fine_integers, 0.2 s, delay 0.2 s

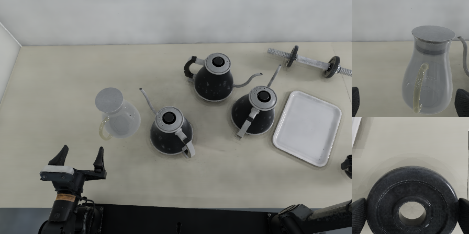R 188 -583 49, 9 -1 -100, -7 -100 1, 93. L 182 299 191, 97 -1 -24, -2 -100 -3, 100. Camera 4 -2 869, 40 4 -92, 3 -100 -3
18764,-58324,4869,31257,-1101,1460,9342,18207,29866,19071,-24655,530,-19249,9960

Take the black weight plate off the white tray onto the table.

18577,-57948,2426,31428,-1127,1424,7942,18209,29864,19076,-24655,527,-19252,9960
